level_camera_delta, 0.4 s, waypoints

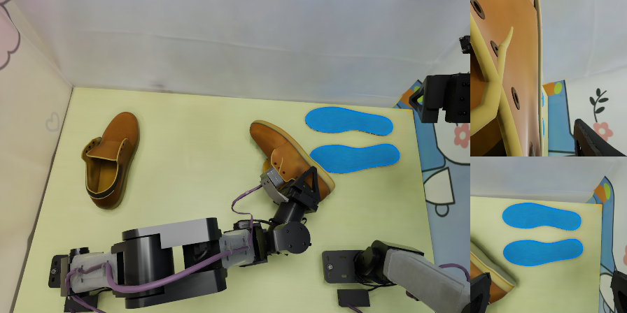R 348 414 226, 0 89 46, 100 -1 1, 90. L 174 638 154, 47 11 87, 25 -97 -2, 34. Camera 728, 1 96 29, 100 -1 0

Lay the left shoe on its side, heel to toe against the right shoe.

R500500500 L489516485500501501501
